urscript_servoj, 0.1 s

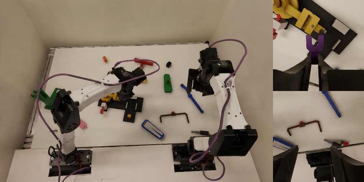R joints -1 75 80 -76 3 10, 238 -316 222, 33 -6 -94, -20 -98 -1, 63. L joints -52 111 97 -71 -26 -72, 269 35 135, 41 20 -89, 37 -93 -4, 11. Camera -169 -24 945, 51 -1 -86, -4 -100 -1
servoj([-0.0253, 1.3040, 1.3938, -1.3250, 0.0529, 0.1737]) # right
rq_move(60) # right
servoj([-0.9105, 1.9328, 1.6986, -1.2389, -0.4558, -1.2544]) # left
rq_move(220) # left

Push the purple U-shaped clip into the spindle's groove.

rq_move(59) # right
servoj([-0.8349, 1.8970, 1.6862, -1.3619, -0.5132, -1.5828]) # left
rq_move(255) # left
